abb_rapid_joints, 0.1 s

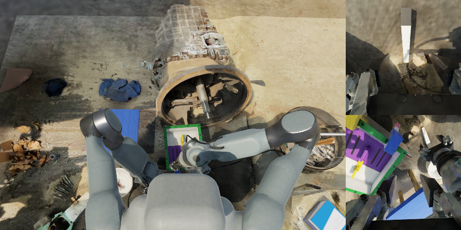R joints 31 58 -91 126 -50 23 -41, 275 29 318, 7 35 -94, -72 67 20, 40. L joints -18 -75 127 -105 118 -30 4, 186 146 81, -13 3 -99, 95 -30 -13, 67. Camera 7 17 1583, 38 1 -93, 2 -100 -1
T_ROB_R: MoveAbsJ [30.6,58.4,-91.1,125.6,-49.9,22.9,-41.0], vmax, fine, tool0;
T_ROB_R: g_MoveTo 40.5;
T_ROB_L: MoveAbsJ [-18.3,-75.3,126.6,-105.1,118.2,-30.0,3.5], vmax, fine, tool0;
T_ROB_L: g_MoveTo 66.8;

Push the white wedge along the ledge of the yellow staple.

T_ROB_R: g_MoveTo 40.2;
T_ROB_L: MoveAbsJ [-17.6,-75.4,126.7,-104.3,118.1,-29.9,3.4], vmax, fine, tool0;
T_ROB_L: g_MoveTo 67.3;
